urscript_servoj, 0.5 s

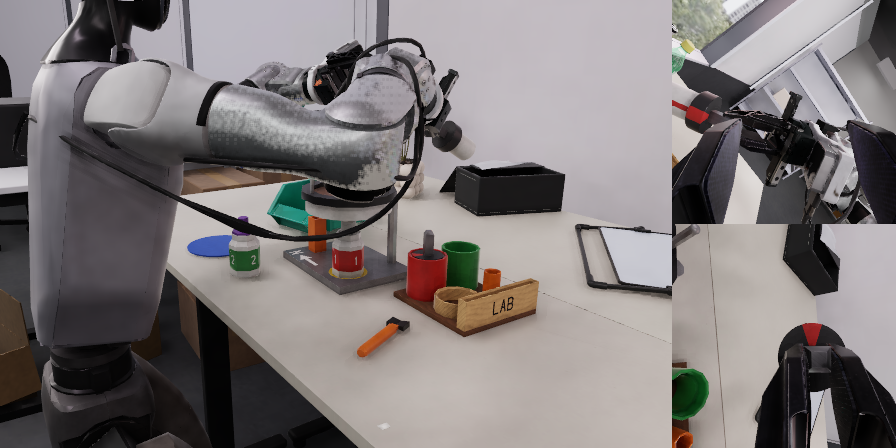R joints -70 -63 44 -15 11 27 33, 396 -58 231, 73 55 -41, 51 -5 86, 12. L joints -69 38 1 36 -94 71 -24, 373 45 294, 29 -95 13, -56 -6 83, 56. Camera -116 -660 327, 49 82 -29, 86 -51 0
servoj([-1.2238, -1.0960, 0.7623, -0.2535, 0.1935, 0.4722, 0.5787]) # right
rq_move(219) # right
servoj([-1.2088, 0.6579, 0.0194, 0.6220, -1.6394, 1.2475, -0.4120]) # left
rq_move(85) # left

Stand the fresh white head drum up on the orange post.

servoj([-1.1954, -1.1601, 0.7990, -0.2173, -0.0759, 0.0917, 0.4314]) # right
rq_move(255) # right
rq_move(82) # left
